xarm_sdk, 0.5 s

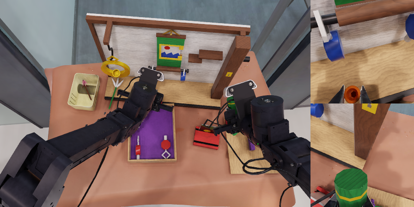R 361 -219 151, 66 13 -74, 26 -96 7, 26. L 461 1 65, 69 -28 -67, -38 -93 0, 16. Camera 126 -3 813, 37 0 -93, -3 -100 -1
right.set_servo_cartesian([360.5, -218.8, 151.4, 174.5, -42.0, 19.0])
right.set_gripper_position(264)
left.set_servo_cartesian([461.4, 1.2, 64.8, -179.7, -48.0, -22.2])
left.set_gripper_position(157)

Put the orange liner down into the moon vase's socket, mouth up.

right.set_gripper_position(0)
left.set_servo_cartesian([452.3, 27.8, 105.5, -178.5, -53.9, -19.1])
left.set_gripper_position(0)
